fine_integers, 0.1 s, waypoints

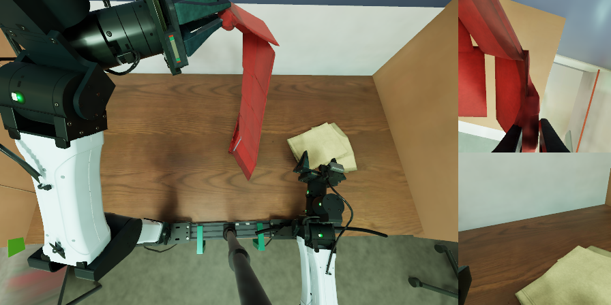R 234 -303 197, 96 -25 -10, -26 -96 -12, 99. L 324 31 613, 37 -93 -2, 24 8 97, 12. Camera 65 30 785, 32 -4 -95, -3 -100 4
23446,-30323,19717,22263,-4191,20528,9940,32380,3067,61324,15103,4988,969,1154

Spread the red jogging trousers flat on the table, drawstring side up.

23444,-30325,19742,22255,-4192,20535,9940,32171,3113,61595,15036,4878,1077,0
